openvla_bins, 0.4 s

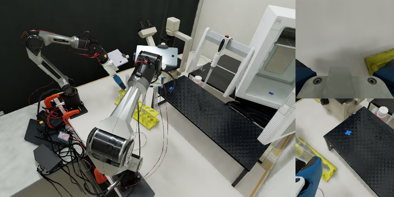R 36 -64 804, 10 9 99, 99 8 -10, 17. L -167 -101 1129, 44 53 72, 46 56 -69, 142. Camera 761, 7 -74 -67

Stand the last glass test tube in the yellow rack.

126 132 140 128 128 139 0 128 128 128 128 128 128 255
